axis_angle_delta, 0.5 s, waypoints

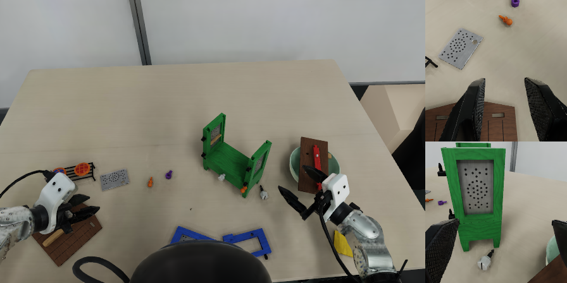R 350 -204 121, 77 64 -6, 64 -77 0, 82. L 308 255 91, 58 -52 -62, -66 -75 1, 35. Camera 19 2 671, 63 -3 -78, -2 -100 2

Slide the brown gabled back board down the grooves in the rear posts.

right position: 0.0 0.0 0.0; rotation: 0.24 0.62 -0.75 0.1; gripper: 8.2
left position: -3.2 8.6 -4.2; rotation: 0.68 0.73 0.09 10.9; gripper: 3.6
